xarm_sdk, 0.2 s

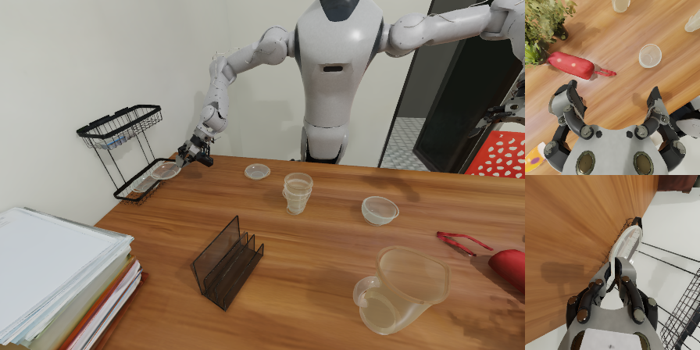R 402 -571 97, 60 -48 -64, 50 -39 77, 6. L 435 413 302, 52 -33 -79, -54 -84 0, 113. Camera 1023 -32 565, -78 -22 -58, -25 97 -4
right.set_servo_cartesian([401.6, -570.7, 97.1, 129.6, 0.3, 51.8])
right.set_gripper_position(44)
left.set_servo_cartesian([435.0, 413.4, 301.8, -179.8, -38.1, -32.8])
left.set_gripper_position(797)

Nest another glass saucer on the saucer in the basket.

right.set_servo_cartesian([409.7, -607.9, 92.2, 129.6, 0.7, 51.0])
right.set_gripper_position(0)
left.set_servo_cartesian([435.1, 413.4, 301.7, -179.8, -38.1, -32.8])
left.set_gripper_position(800)
